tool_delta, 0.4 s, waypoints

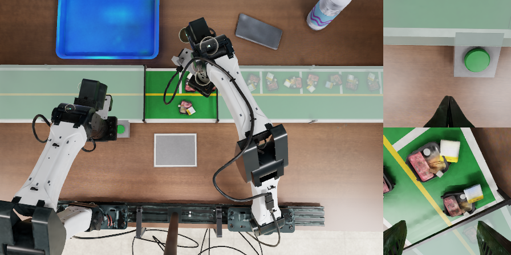R 61 889 248, 0 100 1, 54 -1 84, 58. L -233 907 97, 0 100 -3, 100 0 0, 0. Camera 998, 2 99 12, 100 -2 0

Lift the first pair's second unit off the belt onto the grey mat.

R494495508502498503501 L500500500
